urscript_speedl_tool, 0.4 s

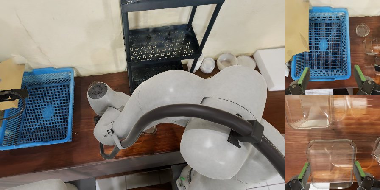R -144 890 297, 1 100 -1, 99 -1 16, 89. L -457 594 301, -5 89 46, 99 -2 15, 91. Camera 978, 0 89 46, 100 0 0

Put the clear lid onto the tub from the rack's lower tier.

speedl(in_tool([0.200, -0.048, 0.010, 0.00, 0.01, -0.04]), a=5) # right
rq_move(60) # right
speedl(in_tool([0.000, 0.000, 0.000, 0.00, 0.00, 0.00]), a=5) # left
rq_move(0) # left
